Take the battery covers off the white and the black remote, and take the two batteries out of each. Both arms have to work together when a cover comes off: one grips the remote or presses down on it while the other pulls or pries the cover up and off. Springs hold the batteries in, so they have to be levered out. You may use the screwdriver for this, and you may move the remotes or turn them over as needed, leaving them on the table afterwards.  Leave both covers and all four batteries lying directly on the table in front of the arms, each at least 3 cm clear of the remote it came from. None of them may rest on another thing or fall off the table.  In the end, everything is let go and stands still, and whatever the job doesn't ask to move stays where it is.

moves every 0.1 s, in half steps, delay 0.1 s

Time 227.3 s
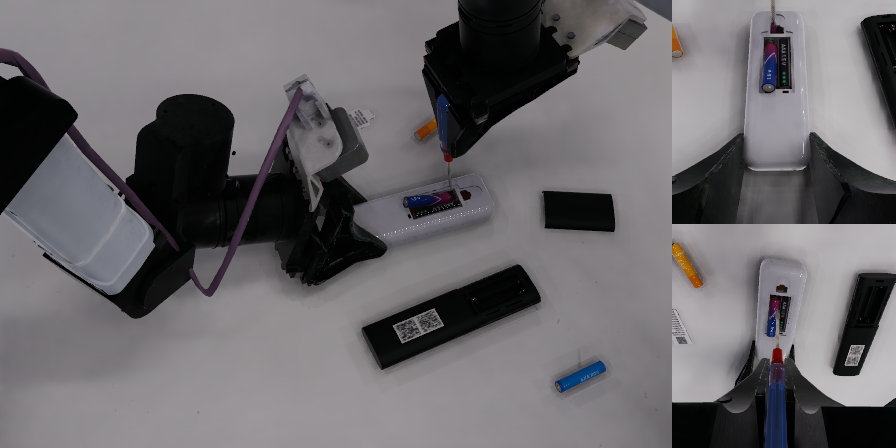C557 R522646365517598507542499409013 L505666358591529529531498405046

R504496498502500506490
R502500498502500506490
R502504496500500506490
hold
R500498500502500506490
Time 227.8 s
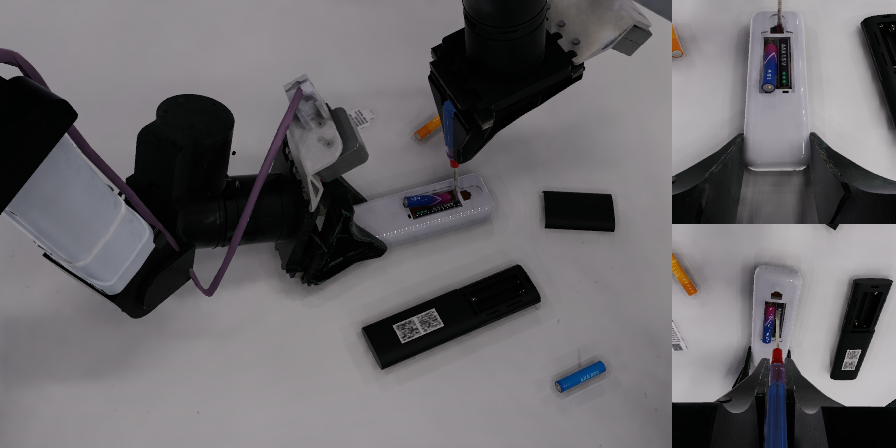C557 R523647364517598506542498409013 L505666358591529529531498405046

R498496500502498506490
R496496500502498506490
R496496500502498506490
R498496500502500506490
R498496500502500506490
R498494500
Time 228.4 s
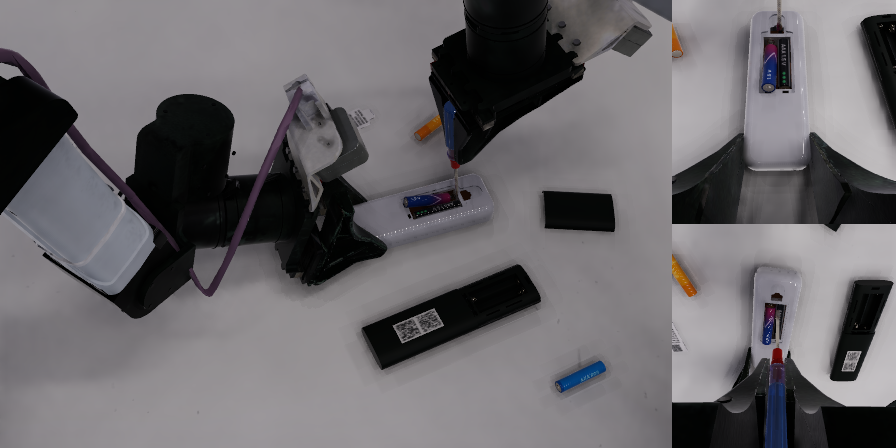C557 R524648364517598506542498409013 L505666358591529529531498405046

R496490500
R496490500
R498494500
hold
hold
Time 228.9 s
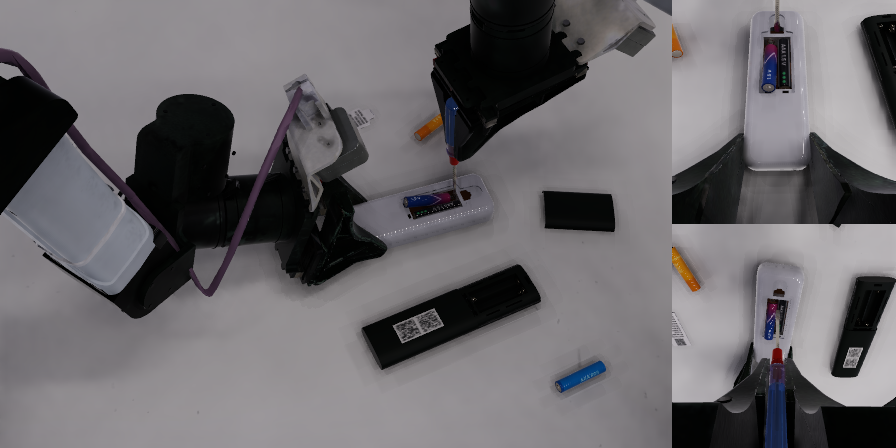C557 R523646364514599507542501409013 L505666358591529529531498405046

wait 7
R500504498
R500504498
R500506496
R500506496498498498490
R498508494
R498506496
R498506496
R500506498498500498490
